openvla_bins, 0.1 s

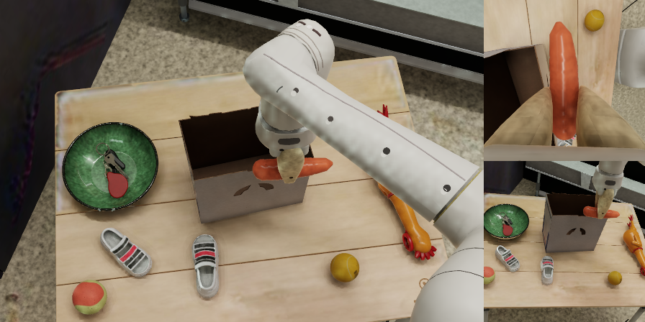R 74 13 1066, 4 53 85, 8 84 -53, 35. Camera 1253, 0 -39 -92

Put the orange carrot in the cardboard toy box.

118 110 136 132 125 123 0
